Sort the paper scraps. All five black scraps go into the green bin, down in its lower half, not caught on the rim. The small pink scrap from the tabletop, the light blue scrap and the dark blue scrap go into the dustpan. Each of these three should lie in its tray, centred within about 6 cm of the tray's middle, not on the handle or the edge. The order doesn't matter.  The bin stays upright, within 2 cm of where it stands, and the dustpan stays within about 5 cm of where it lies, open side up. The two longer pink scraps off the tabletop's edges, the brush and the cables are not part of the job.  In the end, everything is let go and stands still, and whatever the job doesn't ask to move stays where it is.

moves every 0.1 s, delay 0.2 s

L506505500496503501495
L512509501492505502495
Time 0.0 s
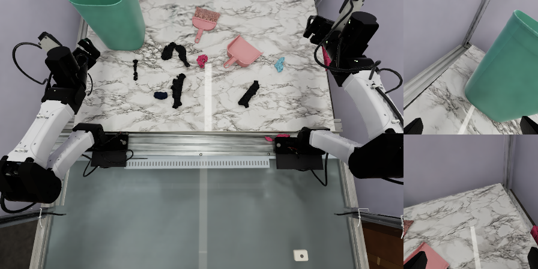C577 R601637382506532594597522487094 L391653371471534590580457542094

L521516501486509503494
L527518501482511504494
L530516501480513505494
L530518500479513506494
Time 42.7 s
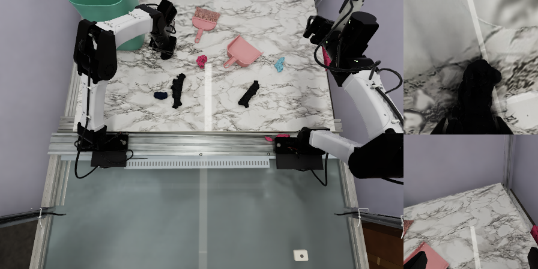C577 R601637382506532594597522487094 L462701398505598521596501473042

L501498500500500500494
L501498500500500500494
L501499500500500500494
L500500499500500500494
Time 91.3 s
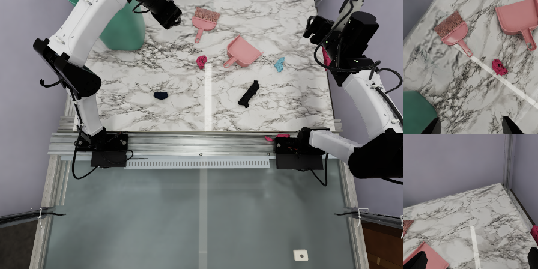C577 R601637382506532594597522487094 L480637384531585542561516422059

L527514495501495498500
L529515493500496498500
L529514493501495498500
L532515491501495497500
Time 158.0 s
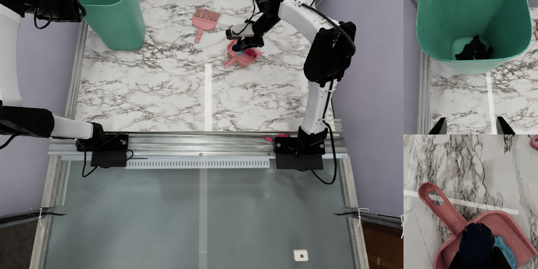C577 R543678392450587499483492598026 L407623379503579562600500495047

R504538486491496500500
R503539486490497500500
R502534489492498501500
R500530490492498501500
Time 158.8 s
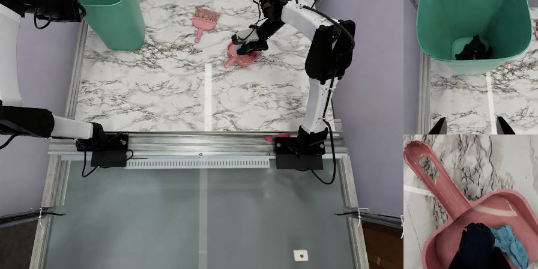C577 R546686392451587497479492597026 L407623379503579562600500495047

R501527487491500501500
R500524488491500501514
R501521487491500501514
R501519487491500501511
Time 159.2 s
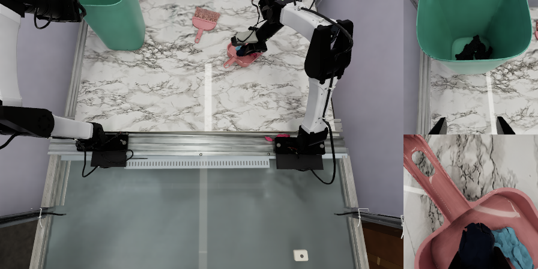C577 R546689392451587497479492597028 L407623379503579562600500495047

R501518487491500501500
R501518486491500500500
R501518486491500500500
R501517487491500500500
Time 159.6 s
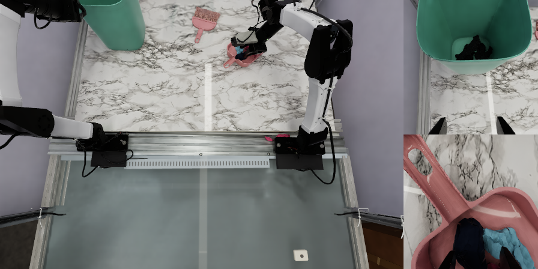C577 R546690393451587497479492597040 L407623379503579562600500495047

R501511489493500500500
R501503494496500500500
R501498496
R501497498
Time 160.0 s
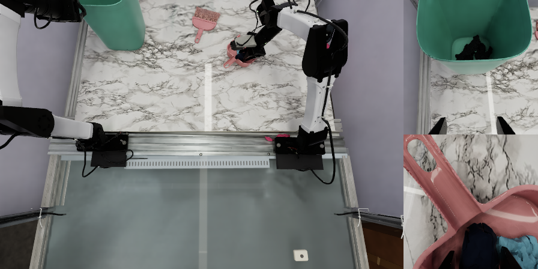C577 R546695390450586491479498598040 L407623379503579562600500495047

R500497499
R500497501
R500497501
R500497502
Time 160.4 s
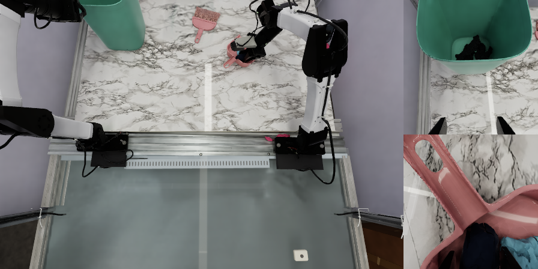C577 R546695389450586489479500598040 L407623379503579562600500495047

R500497502
R499497502
R499497502
R500497502
R500497502
R500485502
R501473502
R505451503
R508433505
R516422504503500501540
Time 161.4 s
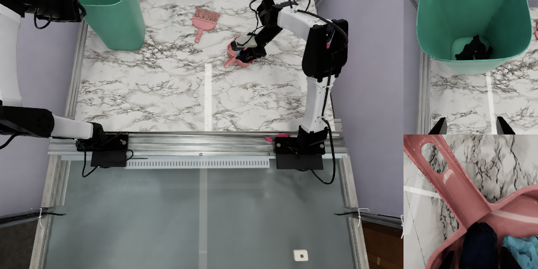C577 R547693389451586488479502598040 L407623379503579562600500495047

R522418501502500500540
R518443495499499500539
R512468490497499499515
R505491486495499498509
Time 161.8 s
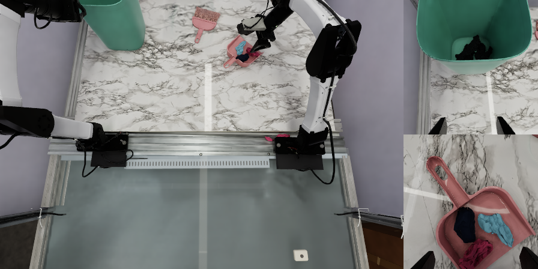C577 R551669394449586495480495598084 L407623379503579562600500495047

R501498488496499499500
R499498494
R499498496
R499498497
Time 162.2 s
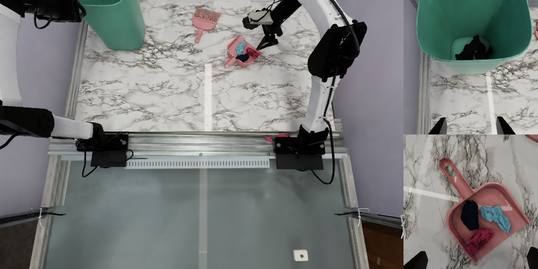C577 R553667392450586491480499598093 L407623379503579562600500495047

R498498498
R498498498
R498498498
R498498499
R498499499
hold
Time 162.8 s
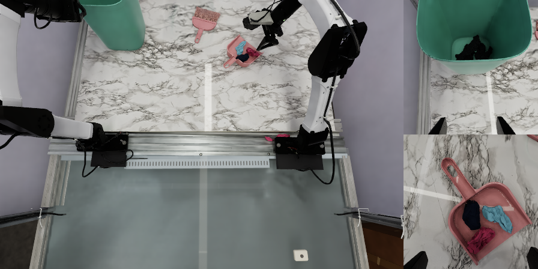C577 R553667391450586491480499598093 L407623379503579562600500495047

hold
hold
hold
hold
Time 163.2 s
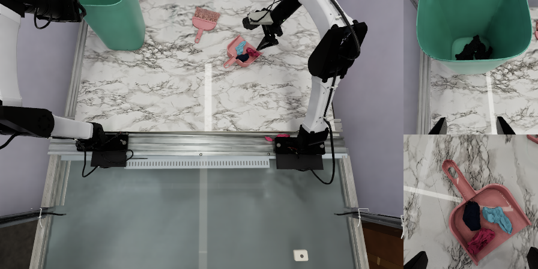C577 R553666391450586491480499598093 L407623379503579562600500495047

hold
hold
hold
hold
